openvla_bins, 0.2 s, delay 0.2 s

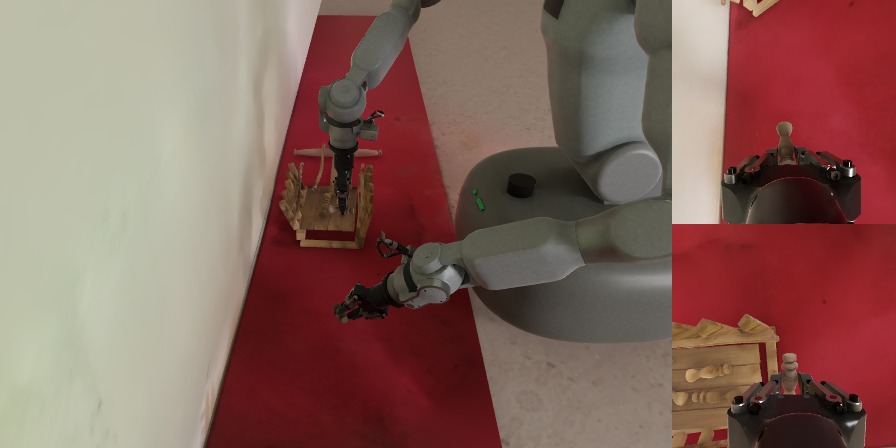R 18 -39 1390, 0 81 58, -12 58 -81, 20. L 12 199 1192, -59 39 71, 77 53 35, 20. Camera 920, 0 -81 -58

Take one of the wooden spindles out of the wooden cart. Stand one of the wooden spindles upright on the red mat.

132 142 121 128 133 132 0 125 126 130 108 136 149 0
